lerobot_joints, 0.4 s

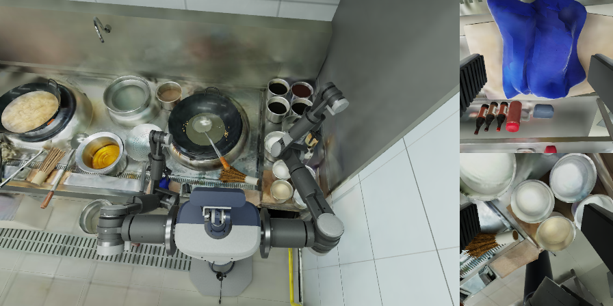R joints -16 105 117 -99 -74 147 -23, 464 -383 394, 1 -2 -100, -68 -73 1, 75. L joints -114 -103 104 -107 8 151 -3, 362 367 56, -29 6 -96, -16 -99 -2, 74. Camera -173 -29 1378, 48 0 -88, 3 -100 2
{"right_j1.pos": -16.1, "right_j2.pos": 104.8, "right_j3.pos": 116.9, "right_j4.pos": -99.4, "right_j5.pos": -74.5, "right_j6.pos": 147.5, "right_j7.pos": -23.3, "right_grip.pos": 100, "left_j1.pos": -114.3, "left_j2.pos": -103.3, "left_j3.pos": 103.7, "left_j4.pos": -107.0, "left_j5.pos": 8.5, "left_j6.pos": 150.6, "left_j7.pos": -3.2, "left_grip.pos": 99}

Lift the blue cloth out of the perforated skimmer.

{"right_j1.pos": -16.1, "right_j2.pos": 104.8, "right_j3.pos": 116.9, "right_j4.pos": -99.4, "right_j5.pos": -74.5, "right_j6.pos": 147.5, "right_j7.pos": -23.3, "right_grip.pos": 100, "left_j1.pos": -113.2, "left_j2.pos": -103.3, "left_j3.pos": 103.7, "left_j4.pos": -106.7, "left_j5.pos": 8.6, "left_j6.pos": 149.2, "left_j7.pos": -3.5, "left_grip.pos": 99}
